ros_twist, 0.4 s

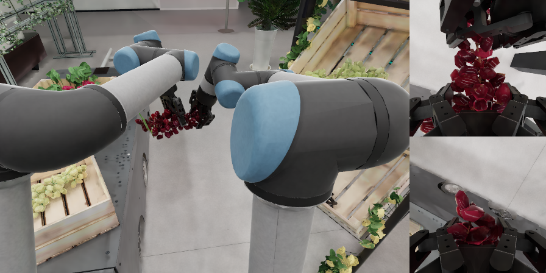R 627 -45 240, 24 32 -92, -89 -31 -34, 55. L 599 20 258, -21 -27 -94, -88 -37 31, 72. Camera -129 31 738, 79 -11 -61, -14 -99 0

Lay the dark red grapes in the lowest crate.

right_twist: {linear: {x: 0.000, y: 0.002, z: 0.002}, angular: {x: 0.00, y: 0.00, z: 0.00}}
right_gripper: {position: 0.015}
left_twist: {linear: {x: 0.001, y: 0.004, z: 0.011}, angular: {x: 0.00, y: 0.00, z: 0.00}}
left_gripper: {position: 0.085}
